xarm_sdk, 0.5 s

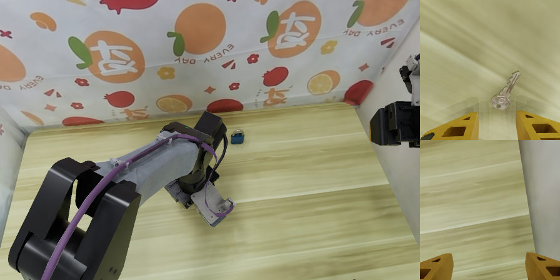R 265 -319 248, 41 -6 -91, -15 -99 0, 54. L 285 45 21, 5 0 -100, -59 81 -2, 25. Camera 1 39 695, 54 -6 -84, -11 -99 0
right.set_servo_cartesian([264.9, -318.8, 248.3, 179.9, -24.4, -8.7])
right.set_gripper_position(493)
left.set_servo_cartesian([285.0, 45.5, 21.2, -178.6, 2.3, -144.0])
left.set_gripper_position(232)

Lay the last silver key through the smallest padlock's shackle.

right.set_servo_cartesian([265.1, -319.0, 248.3, 179.9, -24.4, -8.7])
right.set_gripper_position(500)
left.set_servo_cartesian([280.5, 47.4, 11.3, -180.2, 1.6, -144.1])
left.set_gripper_position(228)
